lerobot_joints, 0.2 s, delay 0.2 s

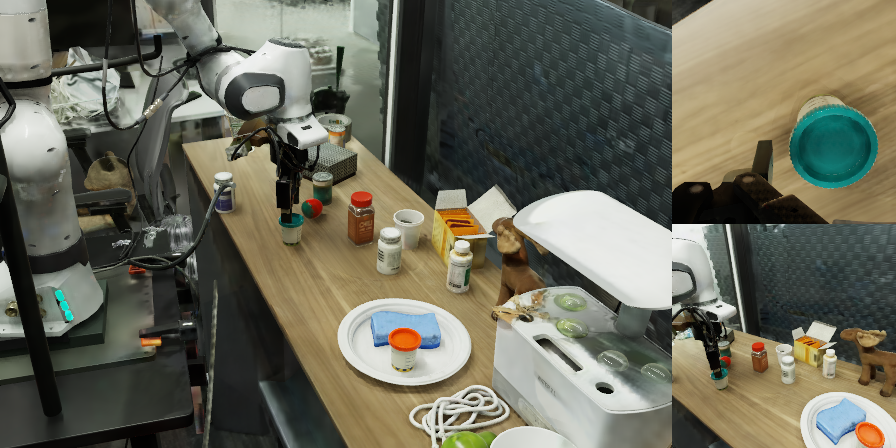R joints 15 5 -1 -146 0 150 35, 443 112 71, -1 0 -100, 36 93 0, 73. Camera 229 -1097 745, 22 84 -50, 97 -24 1
{"j1.pos": 15.4, "j2.pos": 5.2, "j3.pos": -1.3, "j4.pos": -145.6, "j5.pos": -0.4, "j6.pos": 150.4, "j7.pos": 35.0, "grip.pos": 87}

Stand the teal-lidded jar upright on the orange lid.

{"j1.pos": 15.7, "j2.pos": 4.7, "j3.pos": -2.0, "j4.pos": -146.0, "j5.pos": -0.5, "j6.pos": 150.2, "j7.pos": 34.9, "grip.pos": 88}
